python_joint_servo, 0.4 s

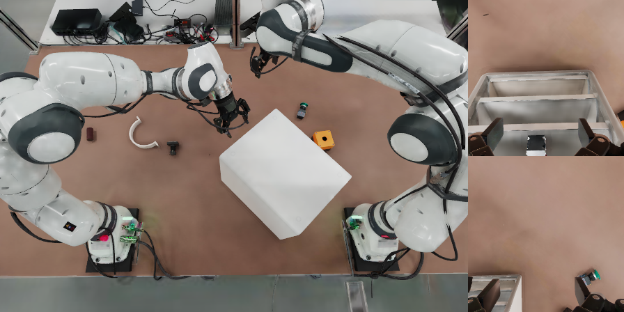R joints 46 22 -10 -83 5 106 -7, 525 -99 322, 1 0 -100, 69 -73 0, 85. L joints -30 20 -20 -111 -31 126 -71, 337 5 199, -37 -34 -87, 68 -73 -1, 85. Camera -91 17 1029, 36 1 -93, 0 -100 -1
right.servo_j([0.811, 0.381, -0.178, -1.457, 0.080, 1.848, -0.125])
right.gripper.move(0.085)
left.servo_j([-0.524, 0.344, -0.342, -1.931, -0.533, 2.201, -1.234])
left.gripper.move(0.085)

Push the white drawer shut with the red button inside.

right.servo_j([0.813, 0.377, -0.177, -1.466, 0.079, 1.853, -0.122])
left.servo_j([-0.524, 0.291, -0.334, -1.959, -0.505, 2.189, -1.266])
